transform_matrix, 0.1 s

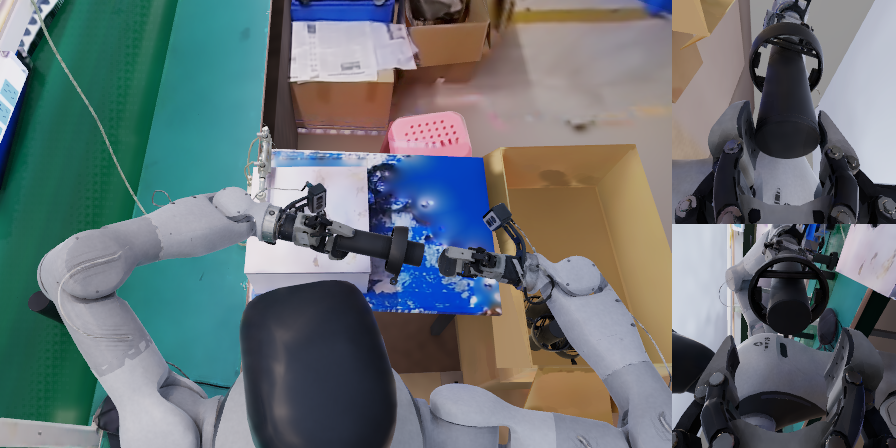R 316 -241 325, 20 98 3, 18 -1 -98, 81. L 351 -53 327, -21 -98 -4, 17 -8 98, 52. Camera -37 -38 1181, 44 1 -90, 0 -100 -1
right matrix: 0.962 0.181 0.202 0.316 -0.204 -0.008 0.979 -0.241 0.179 -0.983 0.029 0.325; gripper: 0.081
left matrix: 0.963 0.172 -0.208 0.351 -0.197 -0.079 -0.977 -0.053 -0.185 0.982 -0.042 0.327; gripper: 0.052

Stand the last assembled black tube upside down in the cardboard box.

right matrix: 0.964 0.179 0.195 0.314 -0.197 -0.006 0.980 -0.237 0.176 -0.984 0.029 0.324; gripper: 0.082
left matrix: 0.965 0.167 -0.203 0.352 -0.195 -0.064 -0.979 -0.057 -0.177 0.984 -0.029 0.329; gripper: 0.032
